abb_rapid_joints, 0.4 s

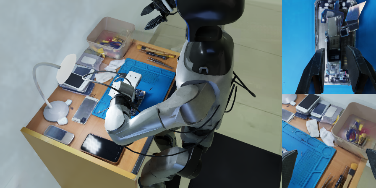R joints 1 -43 -48 -39 8 80 76, 229 -277 206, 73 35 -59, 38 -92 -7, 82. L joints -67 35 -81 -9 -37 47 -30, 214 -33 27, -8 -47 -88, -99 16 1, 23. Camera 31 527 859, 15 -58 -80, -97 -26 0
T_ROB_R: MoveAbsJ [1.2,-43.3,-48.4,-39.2,7.5,79.7,76.0], vmax, fine, tool0;
T_ROB_R: g_MoveTo 82.2;
T_ROB_L: MoveAbsJ [-67.0,35.3,-80.5,-9.5,-36.9,47.0,-30.1], vmax, fine, tool0;
T_ROB_L: g_MoveTo 23.4;

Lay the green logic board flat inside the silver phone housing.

T_ROB_L: MoveAbsJ [-66.2,33.8,-82.1,-6.1,-35.1,44.4,-30.7], vmax, fine, tool0;
T_ROB_L: g_MoveTo 0.0;
